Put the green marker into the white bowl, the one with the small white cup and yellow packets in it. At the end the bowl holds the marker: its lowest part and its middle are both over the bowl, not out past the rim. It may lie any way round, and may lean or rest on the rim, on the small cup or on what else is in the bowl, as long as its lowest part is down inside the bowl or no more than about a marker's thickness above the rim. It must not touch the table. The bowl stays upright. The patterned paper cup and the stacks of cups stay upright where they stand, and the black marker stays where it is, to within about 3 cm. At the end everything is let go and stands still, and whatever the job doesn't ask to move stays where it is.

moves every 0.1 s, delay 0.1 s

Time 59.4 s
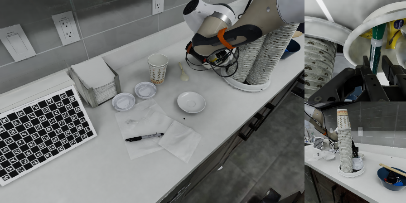C548 R586633440559578521459507591025e603535330

hold
hold
hold
hold
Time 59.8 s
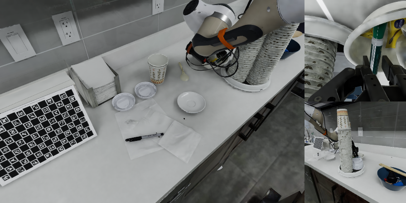C548 R586633440559578521459507591025e603535330

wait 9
R499492501
R498484501
R492464498
R487446494
R477438487
R468437481
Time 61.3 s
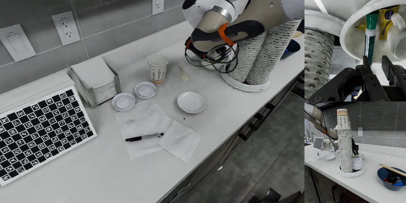C548 R584625441559578522459504591025e604534329

R469453480497499498540
R473469482496499498540
R485485487496499498540
R494493492496499498540
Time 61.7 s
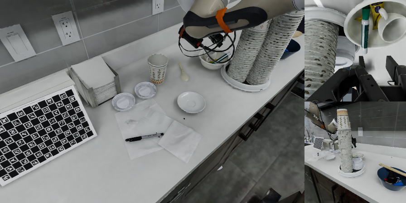C548 R575611437559578523460503591043e603531326

R499498495496499498540
R500499496496499498530
R500498496496499498520
R500498496496499498510
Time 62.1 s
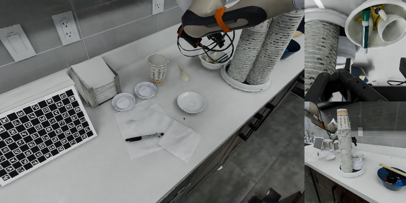C548 R574611436559577523459504591081e603532326

R499498497497499499500
R498499498
R498500498
hold
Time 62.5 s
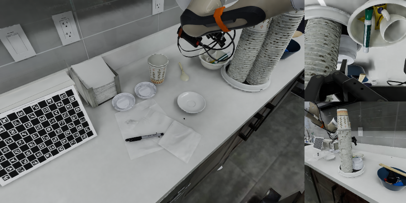C548 R574610436560577522458507591087e603532326

hold
hold
hold
hold
